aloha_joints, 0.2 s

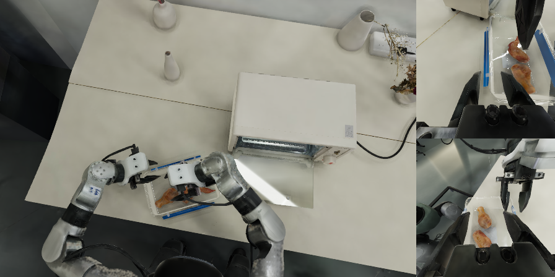R joints -81 -16 48 28 25 25 76, 245 107 102, -41 71 -58, 88 47 -5, 57. L joints -27 67 -9 -2 -34 28 -58, 288 170 59, 33 -69 -65, -88 -47 5, 32. Camera 157 -8 928, 28 6 -96, 20 -98 0
[-0.464, 1.171, -0.163, -0.040, -0.590, 0.481, -1.005, 0.39, -1.418, -0.282, 0.830, 0.490, 0.429, 0.441, 1.335, 0.70]

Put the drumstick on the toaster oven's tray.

[-0.469, 1.169, -0.161, -0.040, -0.593, 0.480, -1.007, 0.39, -1.442, -0.263, 0.854, 0.584, 0.385, 0.301, 1.406, 0.69]
